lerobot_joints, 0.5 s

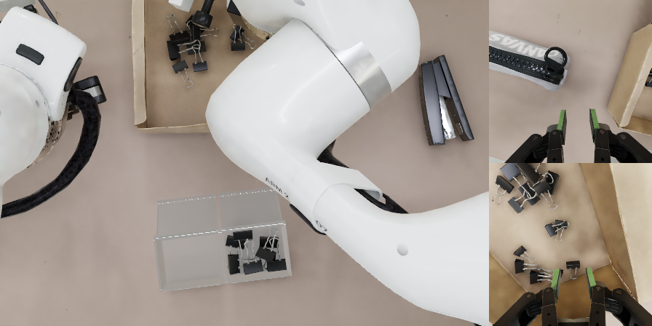R joints 34 23 0 -102 -9 124 -29, 547 -72 57, 5 -11 -99, 94 -34 8, 35. L joints -41 -13 12 -137 15 131 -55, 444 194 132, 17 7 -98, 34 -94 -1, 36. Camera 362 -8 805, 3 -1 -100, 0 -100 1
{"right_j1.pos": 34.2, "right_j2.pos": 22.7, "right_j3.pos": -0.2, "right_j4.pos": -102.1, "right_j5.pos": -9.0, "right_j6.pos": 123.8, "right_j7.pos": -28.7, "right_grip.pos": 43, "left_j1.pos": -41.2, "left_j2.pos": -12.8, "left_j3.pos": 12.0, "left_j4.pos": -137.4, "left_j5.pos": 15.1, "left_j6.pos": 131.1, "left_j7.pos": -55.4, "left_grip.pos": 44}

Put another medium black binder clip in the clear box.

{"right_j1.pos": 34.1, "right_j2.pos": 24.9, "right_j3.pos": -0.5, "right_j4.pos": -103.5, "right_j5.pos": -9.2, "right_j6.pos": 127.4, "right_j7.pos": -28.5, "right_grip.pos": 43, "left_j1.pos": -41.2, "left_j2.pos": -12.8, "left_j3.pos": 12.0, "left_j4.pos": -137.4, "left_j5.pos": 15.1, "left_j6.pos": 131.1, "left_j7.pos": -55.4, "left_grip.pos": 45}
